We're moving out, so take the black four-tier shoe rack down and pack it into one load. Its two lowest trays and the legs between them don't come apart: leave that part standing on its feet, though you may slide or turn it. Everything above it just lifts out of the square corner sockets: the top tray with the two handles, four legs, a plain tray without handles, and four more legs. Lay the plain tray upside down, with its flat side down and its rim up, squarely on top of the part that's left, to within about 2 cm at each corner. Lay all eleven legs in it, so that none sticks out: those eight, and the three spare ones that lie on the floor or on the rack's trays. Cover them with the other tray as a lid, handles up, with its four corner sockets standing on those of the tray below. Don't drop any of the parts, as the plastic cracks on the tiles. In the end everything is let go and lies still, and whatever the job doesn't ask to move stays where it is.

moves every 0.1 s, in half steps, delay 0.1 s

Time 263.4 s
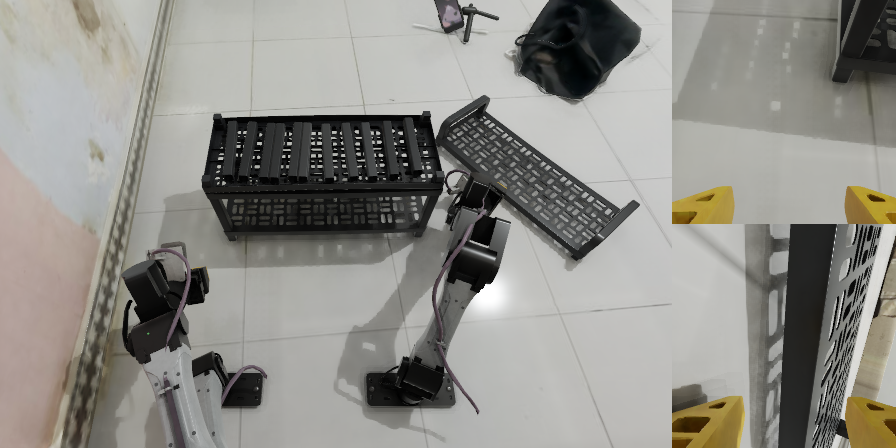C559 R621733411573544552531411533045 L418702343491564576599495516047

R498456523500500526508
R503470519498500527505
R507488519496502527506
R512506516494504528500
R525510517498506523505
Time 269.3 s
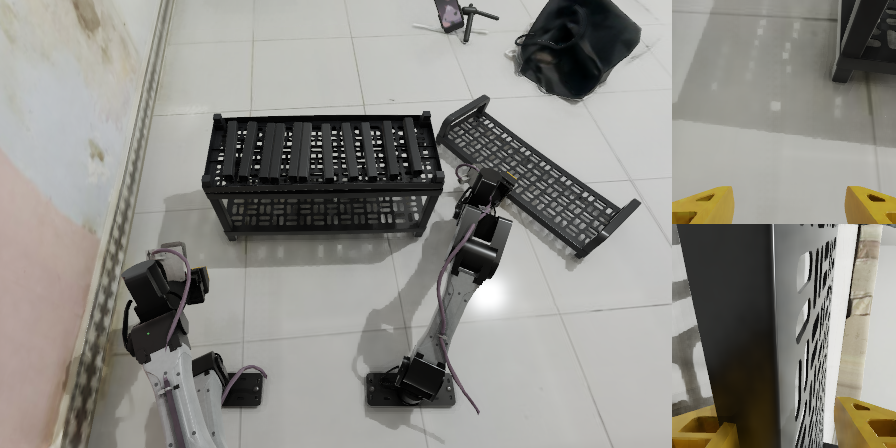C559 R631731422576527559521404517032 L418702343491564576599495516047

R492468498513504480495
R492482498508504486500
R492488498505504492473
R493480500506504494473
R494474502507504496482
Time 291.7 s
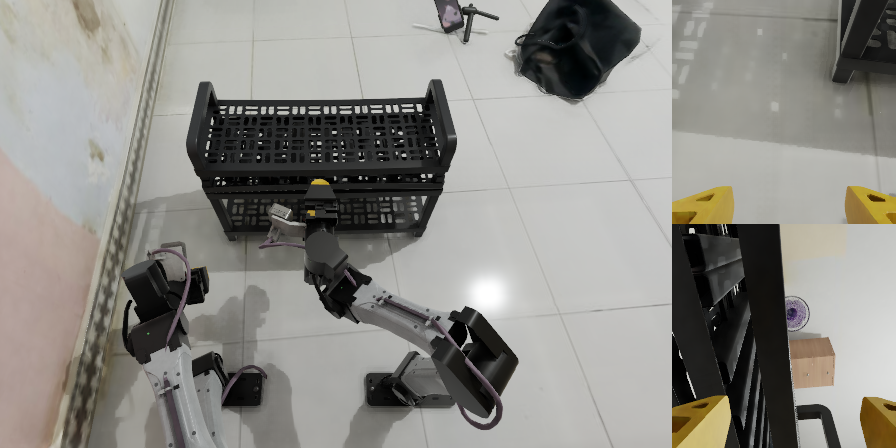C559 R494666370500495600506400495057 L418702343491564576599495516047

R504522495496502486500
R504522495496502486500
R504520500496500486500
R504518502498500485500
R504518502498500485500
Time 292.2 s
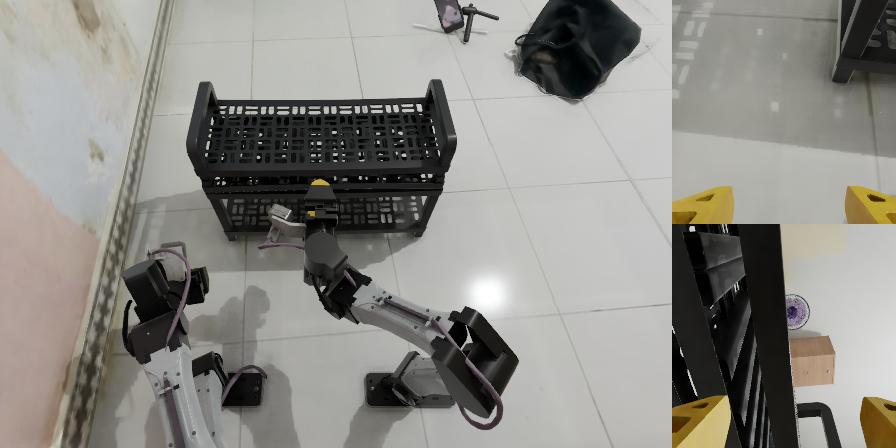C559 R494666370500495600506400495057 L418702343491564576599495516047

R501518502496500486500
R500518500496498486500
R501518502497498488500
R501516502497500488500
R500516500497500488500
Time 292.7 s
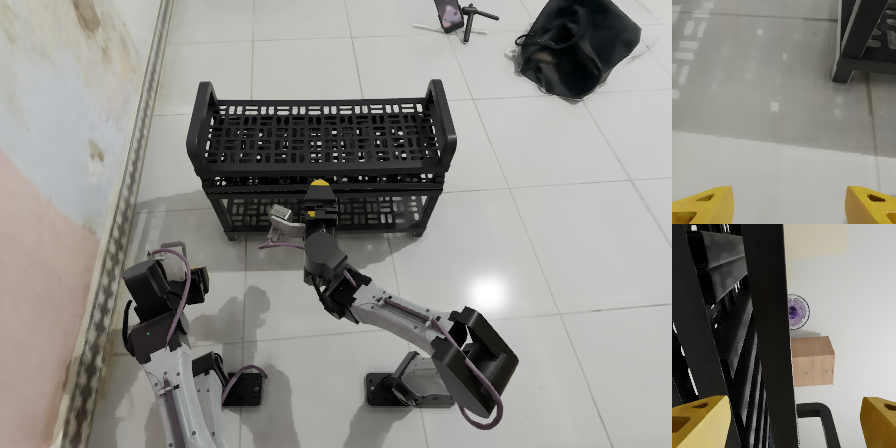C559 R494667370500495600505400495057 L418702343491564576599495516047

R500516500497500488500
R501516502497500488500
R503516501497500488500
R501516502497500488500
R501516502497500488500
R503516501497500488500
R503516501497500488500
R501516502497500488500
R503516501497500488500
R503516501497500488500
R503516501497500488500
R501516502497500488500
R503516501497500488500
R501516502498498489500
R501516502498498489500
R500516500498498489500
R500516500496500490500
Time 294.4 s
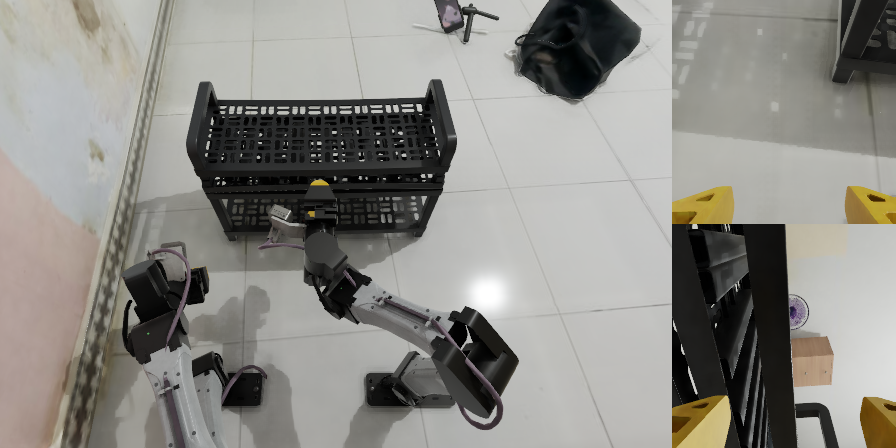C559 R494667370500495600504400495057 L418702343491564576599495516047

done
